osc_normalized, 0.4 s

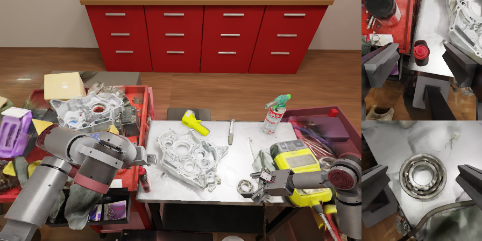R 372 -196 35, 29 50 -81, 87 -50 0, 81. L 368 219 183, 37 7 -93, 19 -98 1, 58. Camera -7 45 857, 66 4 -75, 4 -100 -1

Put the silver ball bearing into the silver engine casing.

[-0.007, -0.003, -0.097, 0.004, -0.001, 0.001, -0.32, 0.000, 0.000, 0.000, 0.000, 0.000, 0.000, -0.45]
